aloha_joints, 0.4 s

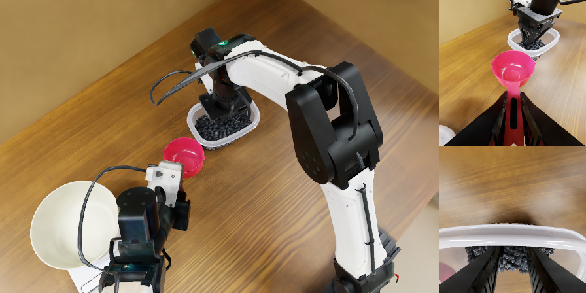R joints -10 128 98 -54 0 4, 445 -328 40, 11 -2 -99, -23 -97 0, 28. L joints -42 117 63 18 10 7, 374 -128 84, 48 -67 -56, -81 -58 0, 19. Camera 145 -44 745, 32 -29 -90, -68 -74 0
[-0.730, 2.037, 1.108, 0.313, 0.178, 0.123, 0.20, -0.168, 2.230, 1.717, -0.949, 0.007, 0.068, 0.30]

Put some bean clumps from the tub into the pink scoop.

[-0.730, 2.037, 1.108, 0.313, 0.178, 0.123, 0.00, -0.169, 2.255, 1.705, -0.960, 0.033, -0.021, 0.31]
